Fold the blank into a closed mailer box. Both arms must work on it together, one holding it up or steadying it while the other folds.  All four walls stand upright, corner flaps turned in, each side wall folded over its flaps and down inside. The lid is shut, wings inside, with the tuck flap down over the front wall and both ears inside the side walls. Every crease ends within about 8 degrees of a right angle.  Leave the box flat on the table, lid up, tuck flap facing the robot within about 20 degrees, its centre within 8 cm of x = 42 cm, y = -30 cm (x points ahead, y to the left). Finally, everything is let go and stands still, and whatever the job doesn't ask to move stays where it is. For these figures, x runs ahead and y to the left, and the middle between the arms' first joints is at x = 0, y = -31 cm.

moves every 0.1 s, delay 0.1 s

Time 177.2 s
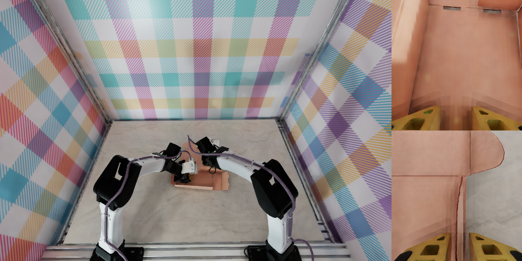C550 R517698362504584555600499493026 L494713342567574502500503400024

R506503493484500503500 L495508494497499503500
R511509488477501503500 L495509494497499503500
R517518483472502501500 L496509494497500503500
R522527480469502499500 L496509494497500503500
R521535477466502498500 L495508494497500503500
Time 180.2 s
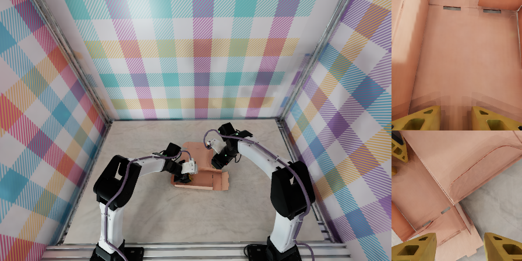C550 R524689350469594513563510577039 L494713342567574502500503400024

R514522490499477495500 L495509494497500503500
R514525489498477495500 L495509494497499503500
R515527488498477495500 L496508494497499503500
R515530488497477495500 L495509494497500503500
R514532487496476494500 L495509494497500503500
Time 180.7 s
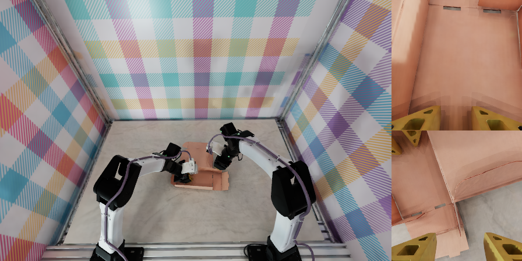C550 R525689350467594511540503591039 L494713342567574502500503400024

R513532489497476494500 L495509494497500503500
R513534491497477494500 L495509494497499503500
R511542492495484495500 L495509494497499503500
R511548494494491495500 L495508494497500503500
R510551493492496495500 L495509494497500503500
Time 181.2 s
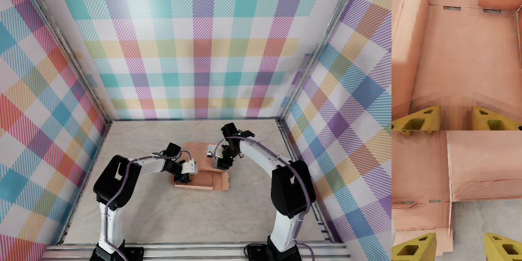C550 R525690351466593510513494599039 L494713342567574502500503400024

R511549489490499495500 L496509494497500503500
R511546487489500495500 L495509494497499503500
R512543485489501495500 L496509494497499503500
R512542483488501495500 L495508494497500503500
R513542482487501495500 L495508494497500503500
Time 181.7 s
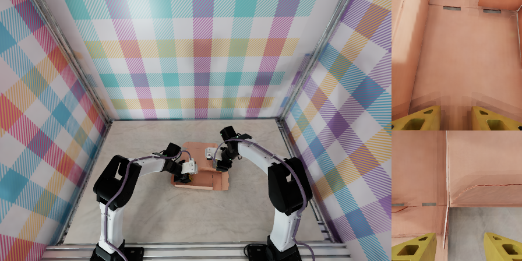C550 R525696352465593511508492599039 L494713342567574502500503400024

R513542482487501495500 L495509494497500503500
R513542481487501494500 L495509494497499503500
R513539481487502494500 L495508494497499503500
R513536482488502495500 L495509494497500503500
R513534483488502495500 L495509494497500503500
